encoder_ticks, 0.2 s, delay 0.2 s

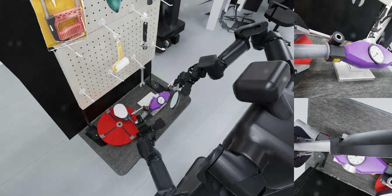R joints -99 -51 129 -126 -4 51 28, 482 -208 216, 52 2 -85, 76 44 48, 18. L joints -4 24 -29 -88 -43 -3 -19, 512 90 106, 73 -53 -43, -56 -13 -82, 58. Camera 82 490 1069, 42 -45 -79, -72 -69 0
918,1464,3512,612,2005,2627,2372,18,2002,2326,1722,1045,1557,2012,1834,58

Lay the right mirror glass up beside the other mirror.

964,1448,3566,559,2155,2650,2155,4,2180,2338,1854,782,1719,2143,1750,59
